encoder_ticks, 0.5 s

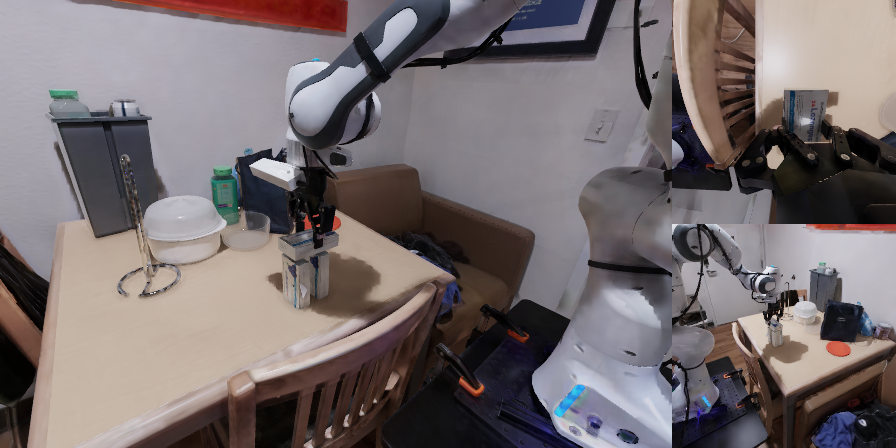R joints 51 11 -30 -124 8 132 104, 507 206 159, -4 1 -100, 100 3 -4, 60. Camera 12 573 481, 68 -61 -42, -65 -76 6
2628,2178,1711,632,2142,3551,3228,60

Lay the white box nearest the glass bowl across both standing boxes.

2630,2178,1710,633,2122,3570,3233,60
